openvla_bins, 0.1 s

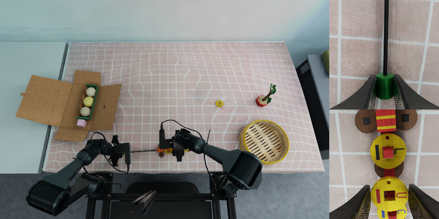R 58 191 968, -5 35 94, -3 -94 35, 41. L -216 217 981, 22 33 92, 7 93 -35, 19. Camera 1016, 0 -35 -94

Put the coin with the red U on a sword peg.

128 129 130 128 128 126 73 128 128 128 128 128 128 13
